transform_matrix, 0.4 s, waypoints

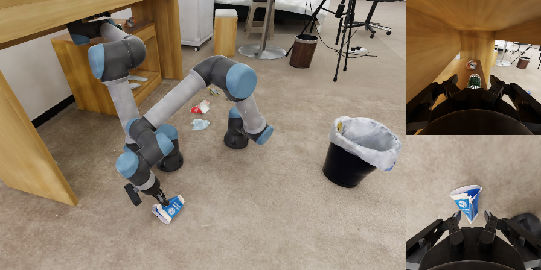R -277 322 95, 7 -33 -94, 98 19 1, 60. L 680 334 627, 74 -63 -24, -65 -76 0, 85. Camera -853 399 885, 71 -32 -63, -41 -91 0
right matrix: -0.181 0.981 0.072 -0.277 0.922 0.195 -0.334 0.322 -0.341 0.006 -0.940 0.095; gripper: 0.060
left matrix: 0.187 -0.647 0.739 0.680 -0.155 -0.762 -0.628 0.334 0.970 0.003 -0.243 0.627; gripper: 0.085

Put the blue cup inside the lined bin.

right matrix: -0.204 0.976 0.074 -0.275 0.916 0.217 -0.338 0.311 -0.346 -0.001 -0.938 0.066
left matrix: 0.186 -0.648 0.739 0.680 -0.156 -0.762 -0.629 0.334 0.970 0.002 -0.243 0.628
